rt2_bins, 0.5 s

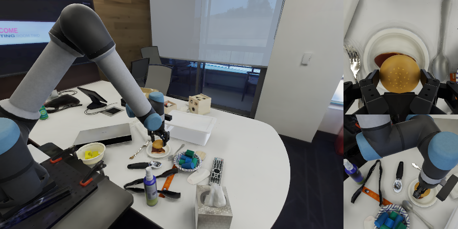R 565 -145 71, 0 1 -100, 0 -100 -1, 70. Camera -66 -618 658, 76 46 -46, 51 -86 -1

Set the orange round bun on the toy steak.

0 127 127 128 128 128 128 166
